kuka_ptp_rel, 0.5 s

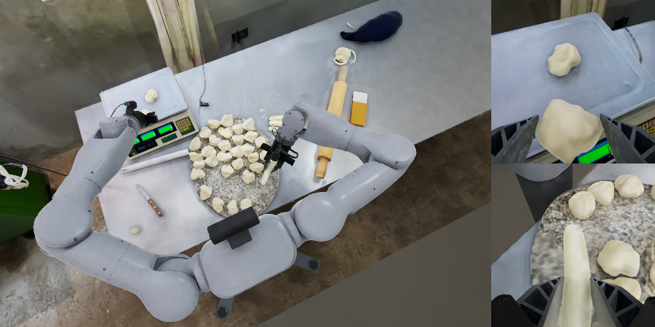R joints 0 -8 -20 -113 30 -13 77, 223 -201 100, -35 53 -77, 83 56 1, 21. L joints 154 55 -133 -81 -125 23 7, 621 157 170, 61 -25 -75, -38 -92 0, 57. Camera 42 -20 1044, 25 -11 -96, -42 -91 -1

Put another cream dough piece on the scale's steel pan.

R: PTP_REL {A1 -5.86, A2 -5.66, A3 -4.43, A4 -0.34, A5 -7.24, A6 -2.62, A7 -8.62}
R: GRIP(10.5)
L: PTP_REL {A1 16.85, A2 14.95, A3 -1.78, A4 40.00, A5 -5.02, A6 6.85, A7 -6.87}
L: GRIP(41.9)
